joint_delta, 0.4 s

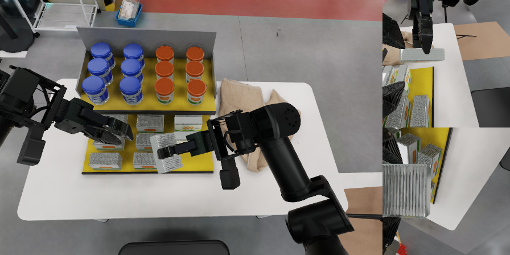R joints -38 -23 27 -97 34 -75 72, 379 29 224, 3 72 -70, -40 65 65, 77. L joints -54 50 -40 -87 12 -71 -86, 390 130 301, -10 -70 -70, 10 70 -71, 55. Camera 149 -2 866, 44 -6 -89, -2 -100 6

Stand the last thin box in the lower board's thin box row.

R490516503468621459417460 L489507485503494497517500
